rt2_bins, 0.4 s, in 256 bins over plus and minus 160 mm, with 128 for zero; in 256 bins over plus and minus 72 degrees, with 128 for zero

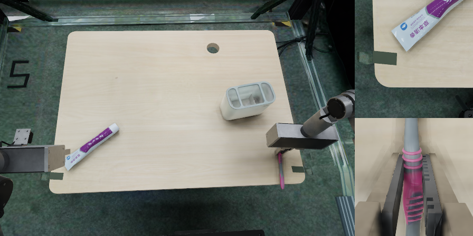R 414 -249 14, -9 1 -100, -9 -100 0, 10. L 395 406 209, 30 1 -95, -1 -100 -1, 92. Camera 246 129 807, 35 -6 -93, -5 -100 4

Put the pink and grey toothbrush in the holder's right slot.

0 130 130 143 127 125 128 255 128 128 128 128 128 128 0
